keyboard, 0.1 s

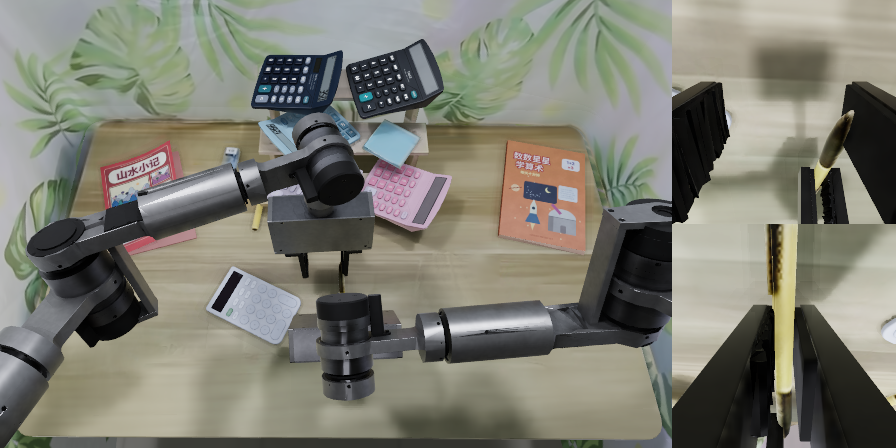R 18 736 220, 1 87 49, -100 3 -4, 9. L -12 712 295, 2 99 -12, 100 -1 5, 54. Camera 779, 1 89 46, 100 -1 0

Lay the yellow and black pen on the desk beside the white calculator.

R> d1 q1 x9 L> d1 w1 q1
